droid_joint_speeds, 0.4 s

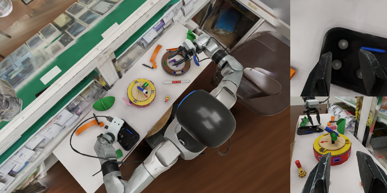R joints -18 -62 15 22 58 -13 84, 262 -178 160, 21 96 -16, 98 -21 0, 31. L joints -5 92 -22 -15 -37 15 -49, 211 211 46, 16 -48 -86, -95 -32 0, 31. Camera 82 155 919, 18 -16 -97, -67 -74 0

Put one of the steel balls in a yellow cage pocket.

[0.00, 0.00, 0.00, 0.00, 0.00, 0.00, 0.00, 0.62, -0.14, -0.22, -0.13, 0.01, 0.20, 0.11, 0.01, 0.62]
